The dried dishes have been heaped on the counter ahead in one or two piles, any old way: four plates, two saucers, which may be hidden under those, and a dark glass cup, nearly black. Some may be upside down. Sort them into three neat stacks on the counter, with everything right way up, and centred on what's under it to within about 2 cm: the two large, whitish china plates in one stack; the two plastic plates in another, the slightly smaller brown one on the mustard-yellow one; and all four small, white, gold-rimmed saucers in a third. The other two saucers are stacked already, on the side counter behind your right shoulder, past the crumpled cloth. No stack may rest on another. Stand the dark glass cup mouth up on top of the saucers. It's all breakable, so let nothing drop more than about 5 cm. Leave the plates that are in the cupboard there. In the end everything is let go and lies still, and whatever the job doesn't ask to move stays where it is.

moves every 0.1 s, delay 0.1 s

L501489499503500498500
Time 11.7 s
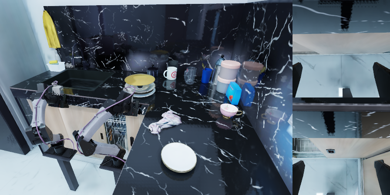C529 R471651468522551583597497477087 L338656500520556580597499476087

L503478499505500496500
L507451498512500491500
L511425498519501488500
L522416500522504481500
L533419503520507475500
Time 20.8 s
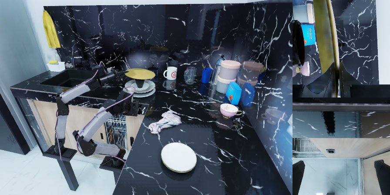C529 R471651468522551583597497477087 L466593512585484551483402498004

L495488497502500497497
L494488497502499497497
L494488497502499497497
L494488497502499497497
L494488497502500497497
L494488497502500497497
L485485498505499498497
L476483499508497498497
L453474498515494498497
L430459497522492497497
L416448492528490499497
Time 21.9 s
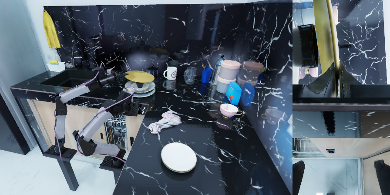C529 R471651468522551583597497477087 L463597514584486553487401493004

L416445487532490502497
R500492500501500500500 L428456484535490510497
R500485500502500500500 L440471486537488517497
R500464500505501499500 L453486489539487527497
R500447501508501498500 L460493491541485533497
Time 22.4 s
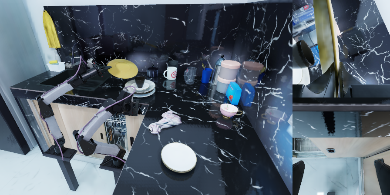C529 R472649468522551583597497476087 L435584512578475557501409458004

R500436504511501498500 L463490491545486535497
R500436507512501499500 L460477488549487534497
R501438513512501500500 L456472485551489534497
R502441517512502501500 L458483487551489539497
R504446522512503502500 L467492490550491540497
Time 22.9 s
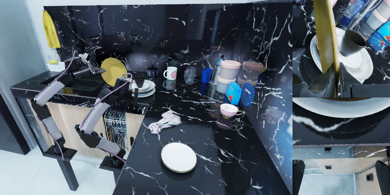C529 R473624470526538589596495474087 L424588509580490559546449427004

R507450525512506502500 L471494491550493540497
R511459530510508501500 L473497490549495540497
R515469532509510502500 L473498490549497540497
R519483534506512502500 L473500491549500540497
R521492536505512502500 L475507492547501541497
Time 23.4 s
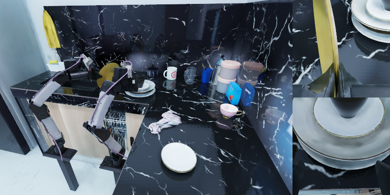C529 R474607483526525593597498474087 L419598506581507558556522420004

R521498537503512501500 L479517495544503542497
R520503537502512502500 L485524497542504542497
R516505528501510502500 L488528500539506539497
R514507522500509502500 L489528499536508537497
R510505511500507501500 L490527499533509533497
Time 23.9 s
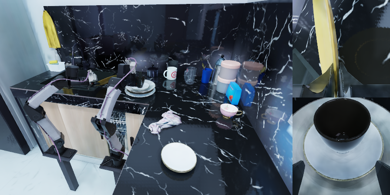C529 R480606499534522592594499466087 L415612503579524557519578440004

R506502505500505501500 L492525498531510530497
R504501502501503501500 L494517499526509523497
R502501503 L495507500521508517497
R502501503 L495495499515505508497
R501501502 L494487498510503502497
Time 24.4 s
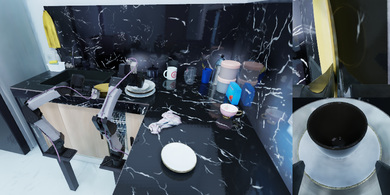C529 R482607501537522590593499463087 L414628503574538555481591463004

L494483498507501499497
L494483498506500497497
L495484498505500497497
L495485498504500497497
L495485498504500496497
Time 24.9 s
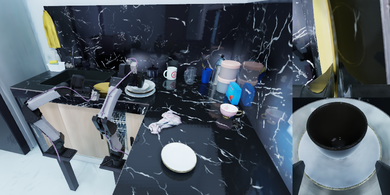C529 R482607501537522590593499462087 L414628503574538556477592468004

L495485498504500496497
L495485498504500496497
L495485498504500497497
L495486498504500497497
L495486498503500497497
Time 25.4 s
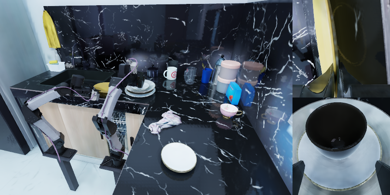C529 R482607501538522590592500461087 L414628503574538556477592468004

L495486498503500496497
L495486498503500496497
L495486498503500497497
L495486498503500497497
R502503508 L495486498503500496497
R504507517 L495486498503500496497
R506511523 L495486498503500497497
R509514526497501501500 L495486498503500496497
R511513526497501501500 L493491498504500495497
R512509525 L491498497506500493497
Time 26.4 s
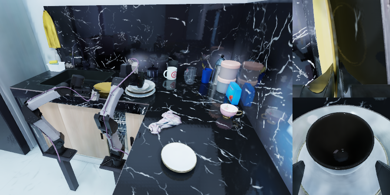C529 R484609508538521590592500462087 L414628503574537556477592468004

R511504523 L491500497505500494497
R510502521 L492499497504500497497
R507497513 L495493498504500497497
R504492505 L496491499503500497497
R501488500503501499460 L496490499503499497514
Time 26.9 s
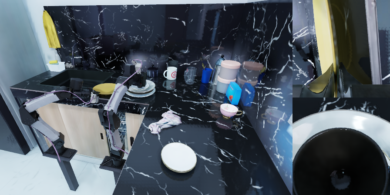C529 R488615517537525589592500462087 L413631503575534556480594471004

R501487499503501499460 L496490499503499497513
R501489499503500499466 L496490499503499498510
R501489499503500499466 L496491498502500498500
R501489499503500499466 L496490498502500498500
R501489499 L496490498502500498500
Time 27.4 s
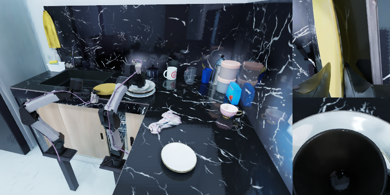C529 R488614517538525589592500461076 L412631503575533557481594471016

R500478497505500498490 L493488492502500498500
R499466495508500497490 L489485486502500498500
R498456493511500496490 L485481480502500497500
R497453491512500495490 L482476480503499496500
R498464493509500496490 L485475487502498495500
R499469494507500497490 L484473488502497494500
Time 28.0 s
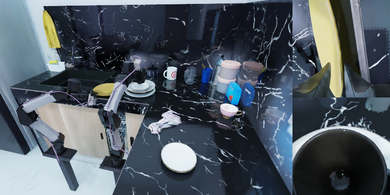C529 R487605516538516591592500461076 L410631497575535555477593472016

R499472496506500497490 L485472487502497494500
R499473496506500497490 L484471486502498494500
R499475495506500497490 L484471489501497493500
R499479495505500498490 L487474494501497493500
R499483495503500498490 L490479498501497493500
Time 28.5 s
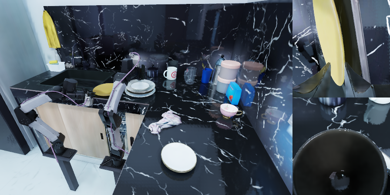C529 R487597515539509592592500461076 L407628491575535556476593473016

R500490497 L492482500501498494500
R501494499 L492483499501499494500
R501498500 L493483499501499494500
R501501501 L493483499500499494500
R500501498 L494484499500499495500
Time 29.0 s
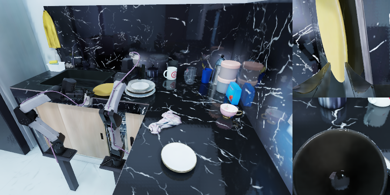C529 R488598517539509592592500461076 L406627491575534557478594473016

R498494494503500499490 L494484499500499495500
R497489490504500498490 L494484499501499495500
R497485489505500498490 L495484499501499494500
R496485489505500498490 L495484499501499495500
R497486490504500498490 L495484499501499495500
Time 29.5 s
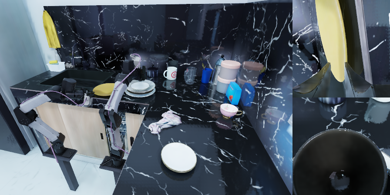C529 R488601518539510592592500461076 L406627491575534557478594473016

R497487491503500498490 L495484499501499495500
R497487491503500499490 L495484499501499495500
R497487491503500498490 L495484499500499495500
R497487491503500498490 L495485499500500495500
R497487491504500498490 L496490499500500496500
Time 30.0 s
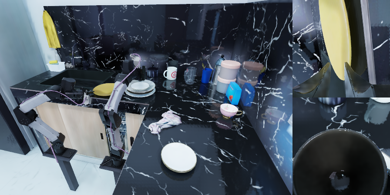C529 R488600518539510592592500461076 L406625491575532557480594473016

R497487491504500498490 L497494499
R497487491503500498490 L498495499
R497487491503500498490 L498495500
R497486491504500498490 L498495500
R497486491504500498490 L498495499
R497487491503500499490 L499495499
R497487491503500498490 L498495499
R497486491504500498490 L498495500
R497486491504500498490 L498495500
R497486491503500498490 L498495499
R497486491503500498490 L499495499
R508483487504504498490 L498495500
R519480483505507498490 L498495500
R542474470506515497490 L498495499
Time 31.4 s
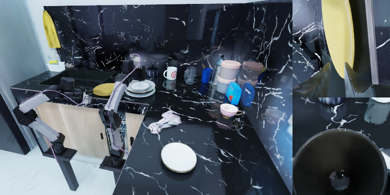C529 R489600518539510591592500460076 L405624491575532558481594474016

R561469459507522496490 L499495499
R570472452506525496490 L498495500
R570479449504526497490 L498495500
R567487446502526498490 L498495499
R564491442501526498490 L499495499
